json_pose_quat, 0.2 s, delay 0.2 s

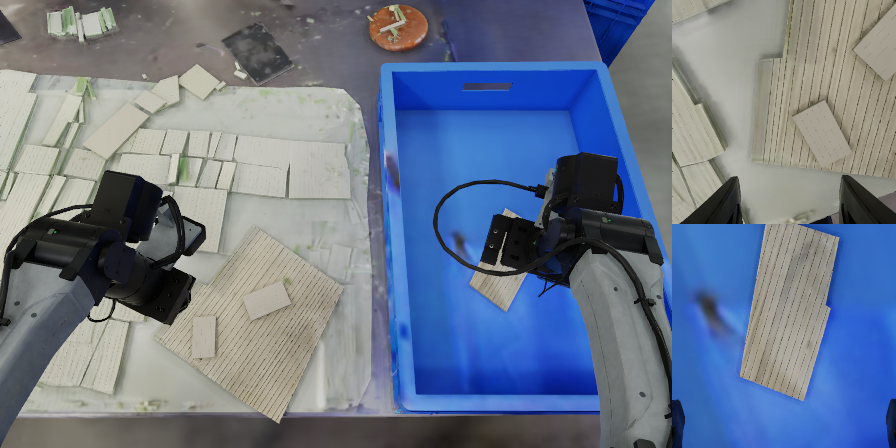R 310 -322 140, 31 -9 -95, -33 -94 -1, 98. L 262 192 139, 14 -5 -99, -43 -90 -2, 49. Camera 53 -40 810, 42 -1 -91, -2 -100 0
{"right": {"position": [0.310, -0.322, 0.140], "rotation": [0.021, 0.973, -0.165, 0.162], "gripper": 0.098}, "left": {"position": [0.262, 0.192, 0.139], "rotation": [0.008, 0.973, -0.221, 0.072], "gripper": 0.049}}

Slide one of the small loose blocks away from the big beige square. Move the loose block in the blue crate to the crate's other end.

{"right": {"position": [0.332, -0.333, 0.084], "rotation": [0.035, 0.960, -0.230, 0.155]}, "left": {"position": [0.266, 0.157, 0.082], "rotation": [0.002, 0.952, -0.305, 0.027], "gripper": 0.032}}
